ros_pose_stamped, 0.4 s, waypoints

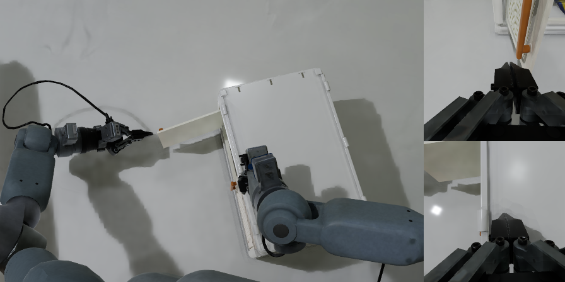R 358 12 283, 44 24 -86, 48 -88 0, 0. L 417 287 91, 40 -82 -41, -90 -44 -1, 2. Camera 109 40 1463, 23 6 -97, 24 -97 0
right_pose: {position: {x: 0.3575, y: 0.0117, z: 0.2826}, orientation: {x: -0.935, y: -0.240, z: -0.252, w: 0.066}}
right_gripper: {position: 0.0000}
left_pose: {position: {x: 0.4169, y: 0.2874, z: 0.0912}, orientation: {x: 0.710, y: -0.446, z: 0.463, w: 0.287}}
left_gripper: {position: 0.0024}

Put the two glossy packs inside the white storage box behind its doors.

right_pose: {position: {x: 0.3468, y: 0.0040, z: 0.2688}, orientation: {x: -0.940, y: -0.242, z: -0.235, w: 0.057}}
left_pose: {position: {x: 0.3861, y: 0.2328, z: 0.0911}, orientation: {x: 0.698, y: -0.460, z: 0.457, w: 0.304}}
left_gripper: {position: 0.0034}
